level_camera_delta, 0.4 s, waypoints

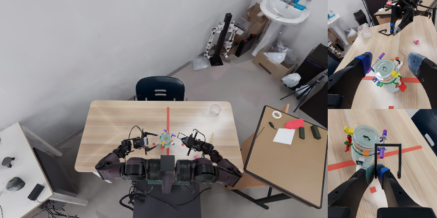R 124 1172 461, -74 46 49, 40 -30 87, 3. L -39 1112 435, 97 13 22, 17 33 -93, 53. Camera 1337, 0 86 51, 100 0 0

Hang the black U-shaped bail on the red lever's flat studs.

R466469478518471502497 L526491497521526487501
